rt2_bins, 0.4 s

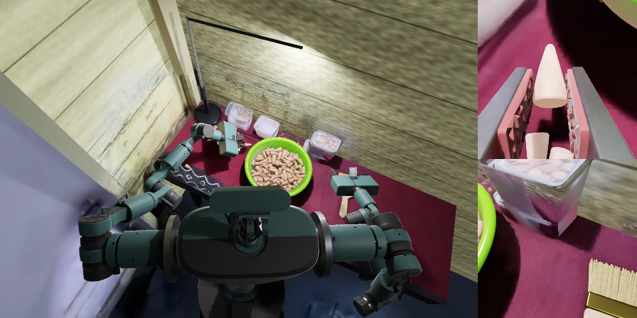R 332 -418 187, 82 1 -58, -1 -100 -2, 86. L 545 -27 56, 11 -74 -66, -99 -6 -10, 15. Camera -137 31 1237, 45 -2 -89, -3 -100 1

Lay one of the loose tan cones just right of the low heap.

0 128 128 128 128 128 128 0 128 118 118 128 128 128 255
